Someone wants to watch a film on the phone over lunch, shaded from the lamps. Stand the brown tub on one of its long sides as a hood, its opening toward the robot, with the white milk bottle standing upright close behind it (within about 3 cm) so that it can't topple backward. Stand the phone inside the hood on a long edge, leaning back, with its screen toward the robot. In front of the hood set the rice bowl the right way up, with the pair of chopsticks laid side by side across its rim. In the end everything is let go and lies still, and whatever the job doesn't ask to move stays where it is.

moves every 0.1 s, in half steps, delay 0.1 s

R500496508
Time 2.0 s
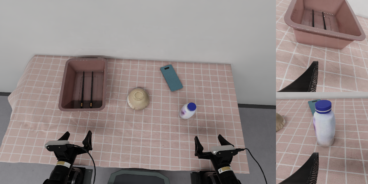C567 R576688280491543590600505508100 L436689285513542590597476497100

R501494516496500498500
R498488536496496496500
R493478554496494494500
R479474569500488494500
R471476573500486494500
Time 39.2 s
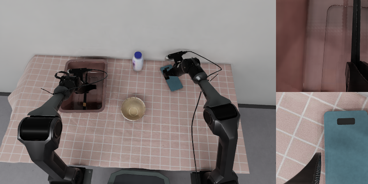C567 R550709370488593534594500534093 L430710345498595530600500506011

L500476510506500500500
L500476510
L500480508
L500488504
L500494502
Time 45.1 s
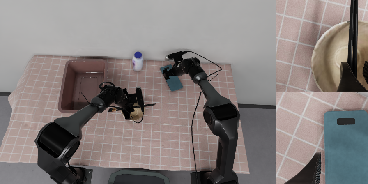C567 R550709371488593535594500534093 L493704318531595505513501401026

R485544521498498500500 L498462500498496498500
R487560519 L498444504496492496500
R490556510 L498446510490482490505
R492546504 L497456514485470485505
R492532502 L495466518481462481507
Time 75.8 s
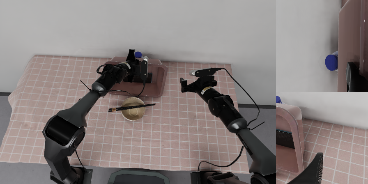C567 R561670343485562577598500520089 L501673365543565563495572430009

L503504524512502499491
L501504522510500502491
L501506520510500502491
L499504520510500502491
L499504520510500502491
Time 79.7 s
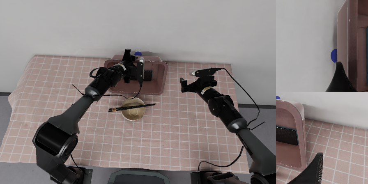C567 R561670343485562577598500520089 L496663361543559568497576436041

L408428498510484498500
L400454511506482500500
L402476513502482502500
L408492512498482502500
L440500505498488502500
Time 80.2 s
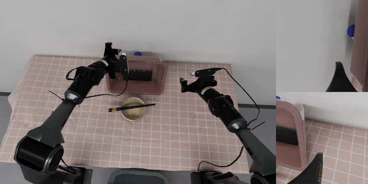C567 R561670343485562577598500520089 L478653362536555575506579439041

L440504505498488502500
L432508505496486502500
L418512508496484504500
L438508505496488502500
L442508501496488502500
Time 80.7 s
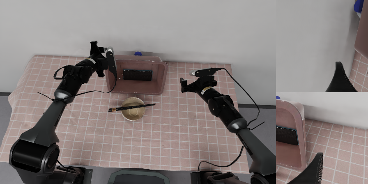C567 R561670343485562577598500520089 L462655365526558578513578438041

L444508499496488502500
L444508497496488502500
L448508498496490502500
L458506498498492502500
L472504497
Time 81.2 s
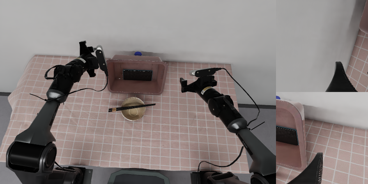C567 R561670343485562577598500520089 L452656366519560578517576437041

L478502495498496502500
L482500495
L480500495500496502500
L480500495
L482500495500496502500
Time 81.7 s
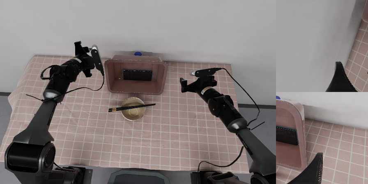C567 R561670343485562577598500520089 L448657365517561578519575437041

L480500497
L484498497
L490498496
L496498496
L500498496
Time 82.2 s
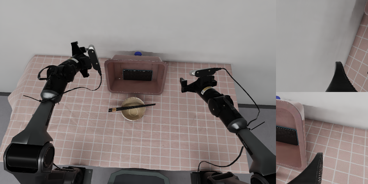C567 R561670343485562577598500520089 L445657365515561578520575437041

hold
hold
hold
hold
hold
hold
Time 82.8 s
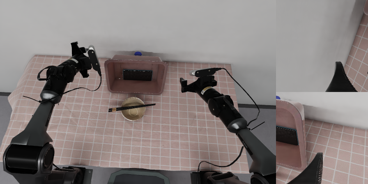C567 R561670343485562577598500520089 L445657365516560578519576438041

hold
hold
hold
hold
hold
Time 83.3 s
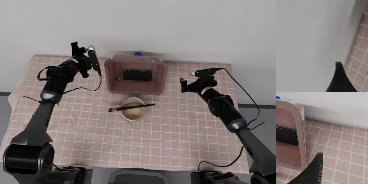C567 R561670343485562577598500520089 L445657365516560578519576438041

hold
hold
hold
hold
hold
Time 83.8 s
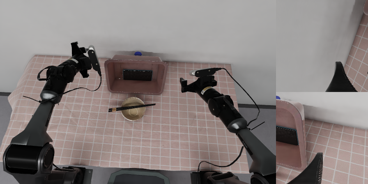C567 R561670343485562577598500520089 L445657365516560578519576438041

done
